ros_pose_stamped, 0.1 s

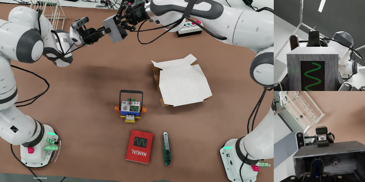R 493 151 392, -3 87 -49, -58 -42 -70, 8. L 485 165 369, 2 -87 50, -87 23 44, 73. Camera -200 1 1110, 43 3 -90, 8 -100 1
right_pose: {position: {x: 0.4931, y: 0.1514, z: 0.3924}, orientation: {x: -0.825, y: 0.257, z: 0.164, w: 0.475}}
right_gripper: {position: 0.0077}
left_pose: {position: {x: 0.4849, y: 0.1654, z: 0.3693}, orientation: {x: 0.438, y: -0.245, z: 0.439, w: 0.745}}
left_gripper: {position: 0.0731}

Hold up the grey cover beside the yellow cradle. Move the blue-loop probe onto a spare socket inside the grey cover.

right_pose: {position: {x: 0.4935, y: 0.1507, z: 0.3924}, orientation: {x: -0.825, y: 0.257, z: 0.164, w: 0.475}}
right_gripper: {position: 0.0000}
left_pose: {position: {x: 0.4840, y: 0.1645, z: 0.3690}, orientation: {x: 0.437, y: -0.246, z: 0.440, w: 0.745}}
left_gripper: {position: 0.0332}
